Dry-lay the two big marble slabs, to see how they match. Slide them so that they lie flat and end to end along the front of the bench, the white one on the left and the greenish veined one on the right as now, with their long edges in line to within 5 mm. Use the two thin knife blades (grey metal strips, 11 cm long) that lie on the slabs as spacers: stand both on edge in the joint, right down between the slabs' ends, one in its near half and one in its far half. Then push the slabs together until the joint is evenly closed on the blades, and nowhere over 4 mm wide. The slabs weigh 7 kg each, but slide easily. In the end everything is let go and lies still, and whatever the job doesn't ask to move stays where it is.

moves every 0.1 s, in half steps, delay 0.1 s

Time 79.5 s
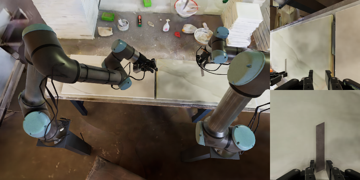C565 R620764425500600500400500504028 L537745403570571495429571505028

R500498498500498500472 L531506485
L529506489
R498492498500500500483 L519506492
R498492498500500500483 L514506495
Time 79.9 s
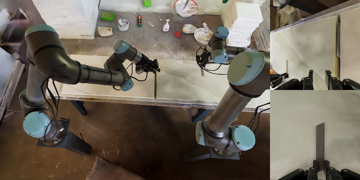C565 R620764425500600500400500503017 L541744401571571495429571505028

R498484498500500500483 L508506497
R498478500 L504506498
R498474500 L502506498
R498472502 L502506498
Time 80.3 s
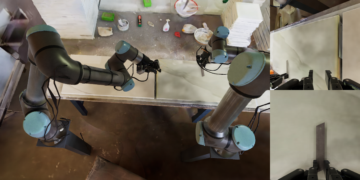C565 R620763425500600500400500503017 L542745401571571495429571505028

R498472502 L500504498
R498474502
R498476502
R498478502
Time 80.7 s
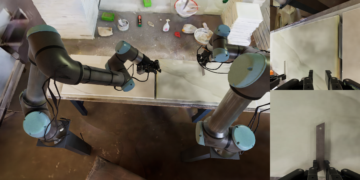C565 R620760425500600500400500503017 L542745401570571495429571505028

R498478502
R498480500
R498482500
R498482500
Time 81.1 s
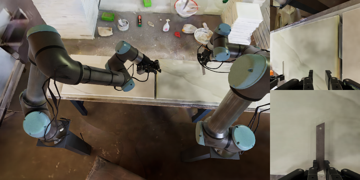C565 R620758425500600500400500503017 L542745401570571495429571505028

R498484502
R498486502
R498486502
R498486502
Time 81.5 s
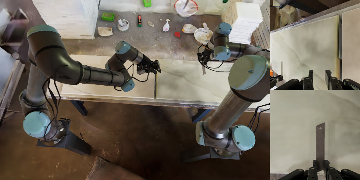C565 R620757425500600500400500503017 L542745401570571495429571505028

R498486502
R498488502
R498488502
R500488500
